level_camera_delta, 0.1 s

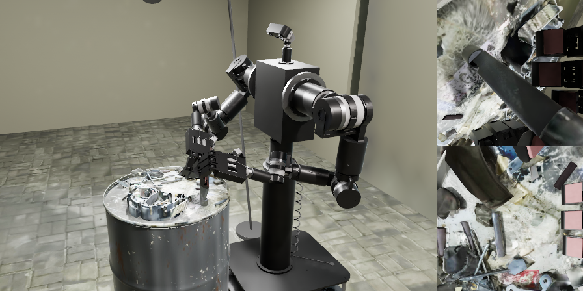R -102 774 1807, 56 82 -10, -68 39 -62, 69, tips -28 90 163, -16 158 184, -20 186 164, -19 204 134. L -56 695 1597, -65 -29 70, 76 -28 59, 28, tips -24 -98 157, -25 -148 162, -41 -142 118, -40 -161 92. Camera 872, 0 34 94, 100 0 0

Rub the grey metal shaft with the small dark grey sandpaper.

R522505524497512494512t500500500i508511509m509510508r508510507 L498500503503506498499t501500501i500499500m500500500r500499500
